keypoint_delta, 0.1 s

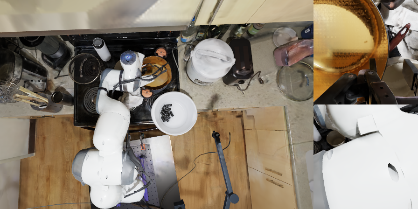R -119 1079 303, 1 100 2, -91 1 -41, 40. Camera 1250, 0 99 12, 100 0 0

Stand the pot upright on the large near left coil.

R500519499503500501495501498
